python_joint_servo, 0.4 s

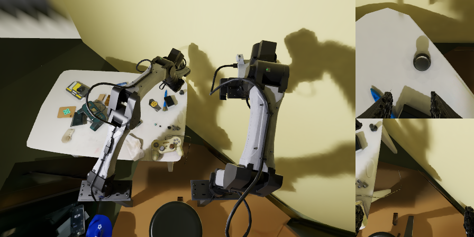R joints -12 77 99 -84 -7 -11, 278 -265 312, 47 3 -88, 1 -100 -3, 94. L joints -30 140 128 -54 3 12, 490 -64 76, 31 -24 -92, -68 -73 -4, 37. Camera -137 -45 862, 49 -3 -87, -1 -100 3
right.servo_j([-0.216, 1.349, 1.724, -1.469, -0.125, -0.192])
right.gripper.move(0.094)
left.servo_j([-0.530, 2.451, 2.239, -0.950, 0.052, 0.213])
left.gripper.move(0.037)

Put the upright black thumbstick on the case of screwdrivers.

left.servo_j([-0.544, 2.513, 2.275, -0.875, 0.081, 0.175])
